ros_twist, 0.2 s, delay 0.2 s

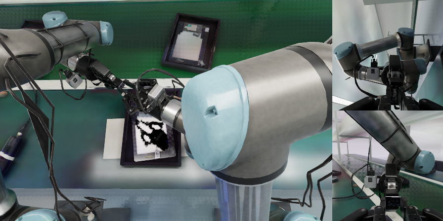R 413 141 196, 56 81 -18, 82 -57 0, 28. L 426 161 195, -56 -81 17, -10 -14 -98, 15. Camera 74 -14 779, 40 3 -91, 0 -100 -4

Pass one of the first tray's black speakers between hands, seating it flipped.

right_twist: {linear: {x: 0.000, y: 0.000, z: 0.000}, angular: {x: 0.00, y: 0.00, z: 0.00}}
right_gripper: {position: 0.000}
left_twist: {linear: {x: 0.000, y: 0.000, z: 0.000}, angular: {x: 0.00, y: 0.00, z: 0.00}}
left_gripper: {position: 0.029}
